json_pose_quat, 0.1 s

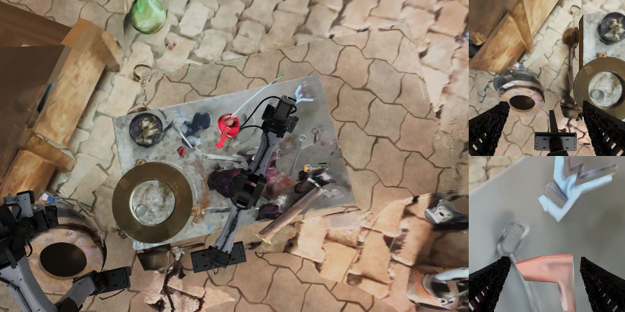R 509 -604 15, 42 -32 -85, -61 -79 0, 91. L 277 281 306, 45 2 -89, 1 -100 -2, 94. Camera 117 -317 1457, 18 -4 -98, -21 -98 0
{"right": {"position": [0.509, -0.604, 0.015], "rotation": [0.088, 0.910, -0.312, 0.259], "gripper": 0.091}, "left": {"position": [0.277, 0.281, 0.306], "rotation": [0.009, -0.973, -0.004, -0.230], "gripper": 0.094}}

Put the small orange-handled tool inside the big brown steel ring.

{"right": {"position": [0.510, -0.604, 0.015], "rotation": [0.088, 0.910, -0.312, 0.260], "gripper": 0.092}, "left": {"position": [0.276, 0.281, 0.306]}}
